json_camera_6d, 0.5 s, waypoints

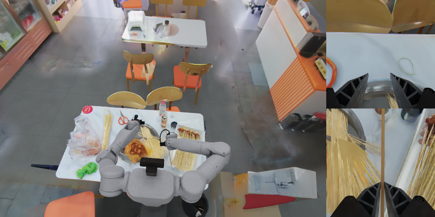R 41 289 1362, -6 27 96, 99 -10 9, 4. L -231 113 1557, 0 -15 99, 100 5 1, 36. Camera 1407, 3 -57 -82
{"right": {"position": [0.041, 0.289, 1.362], "rotation": [-0.121, -0.958, 0.259, 0.991, -0.101, 0.089], "gripper": 0.004}, "left": {"position": [-0.231, 0.113, 1.557], "rotation": [0.046, -0.988, -0.150, 0.999, 0.045, 0.006], "gripper": 0.036}}

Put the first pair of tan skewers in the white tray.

{"right": {"position": [0.150, 0.295, 1.372], "rotation": [0.176, -0.963, 0.205, 0.983, 0.161, -0.086], "gripper": 0.000}, "left": {"position": [-0.185, 0.117, 1.565], "rotation": [0.050, -0.985, -0.162, 0.999, 0.050, 0.004], "gripper": 0.026}}
